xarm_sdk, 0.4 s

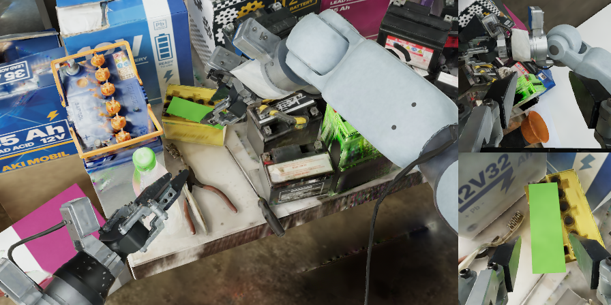R 755 -2 113, 30 49 -82, 85 -53 -1, 48. L 530 84 319, 68 -73 -1, -43 -41 81, 49. Camera 116 100 1108, 48 -10 -87, -21 -98 0
right.set_servo_cartesian([755.0, -2.4, 113.1, -179.5, -34.8, 57.5])
right.set_gripper_position(404)
left.set_servo_cartesian([530.3, 84.3, 318.8, 91.0, -36.3, 42.2])
left.set_gripper_position(413)

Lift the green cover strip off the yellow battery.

right.set_servo_cartesian([759.2, 1.0, 100.4, -179.5, -34.9, 57.5])
right.set_gripper_position(399)
left.set_servo_cartesian([530.2, 84.3, 318.8, 91.0, -36.4, 42.2])
left.set_gripper_position(411)
